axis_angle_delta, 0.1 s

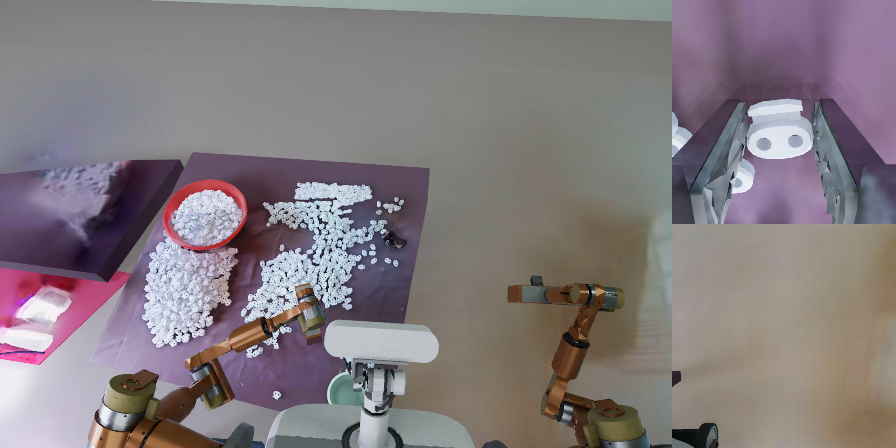R 427 -465 163, 29 -1 -96, -1 -100 0, 84. L 350 154 18, -1 1 -100, -95 -31 0, 21. Camera 6 54 1358, 46 3 -89, 6 -100 0

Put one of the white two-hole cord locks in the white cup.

right position: 0.0 0.0 0.0
left position: 0.0 0.0 1.4; rotation: 0.49 0.83 0.26 0.1; gripper: 1.2
